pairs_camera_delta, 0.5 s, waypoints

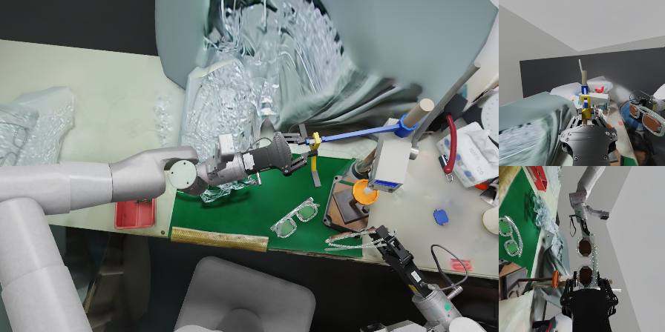R 256 136 731, -59 -79 15, 1 -20 -98, 46. L 119 -38 739, 95 -25 -15, 20 93 -30, 21. Camera 1003, 0 -29 -96

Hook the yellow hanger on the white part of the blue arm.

R: grip=-46 | L: position x=+1 y=+0 z=+6 rotation rx=+0.3 ry=+0.2 rz=-0.2 grip=-10
